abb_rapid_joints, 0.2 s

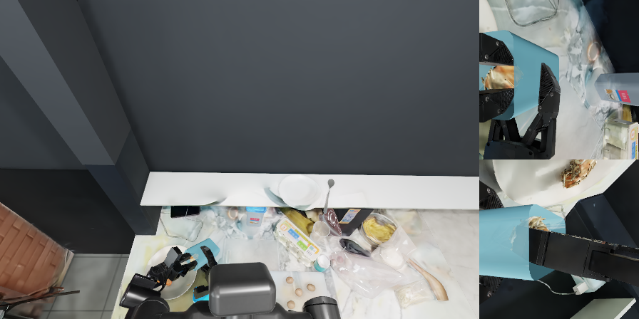R joints -5 -7 62 -78 49 16 -25, 376 173 77, 83 55 -12, 35 -35 87, 59. L joints 33 28 8 -133 0 38 -41, 331 200 106, 52 -52 -67, -71 -71 0, 28. Camera -53 10 1303, 65 -2 -76, 0 -100 3
T_ROB_R: MoveAbsJ [-4.8,-6.5,62.5,-77.6,48.8,16.3,-24.7], vmax, fine, tool0;
T_ROB_R: g_MoveTo 58.9;
T_ROB_L: MoveAbsJ [32.6,27.6,7.8,-133.1,0.3,37.7,-41.3], vmax, fine, tool0;
T_ROB_L: g_MoveTo 28.2;

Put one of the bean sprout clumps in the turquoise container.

T_ROB_R: g_MoveTo 17.9;
T_ROB_L: MoveAbsJ [32.3,27.7,7.9,-133.0,0.3,37.6,-41.3], vmax, fine, tool0;
T_ROB_L: g_MoveTo 0.0;
